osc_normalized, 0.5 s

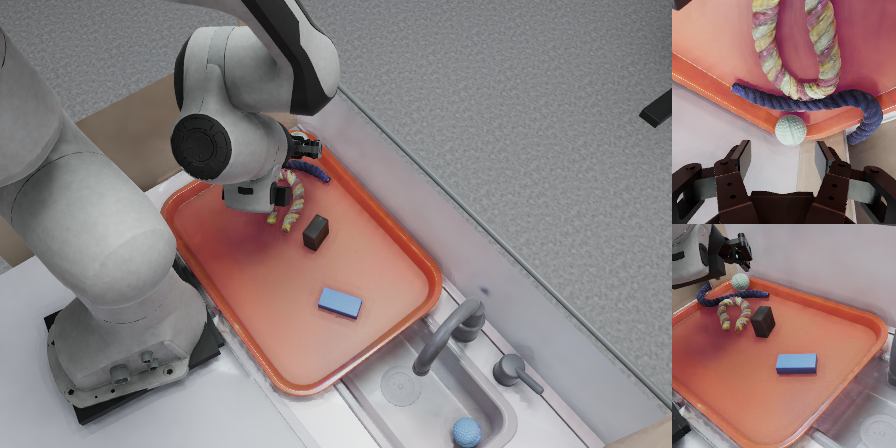R 297 145 85, 48 42 -77, -75 65 -11, 56. Camera 74 -398 845, 25 43 -87, 87 -49 0

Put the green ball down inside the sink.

[0.000, 0.004, -0.002, 0.009, 0.000, -0.002, -0.33]
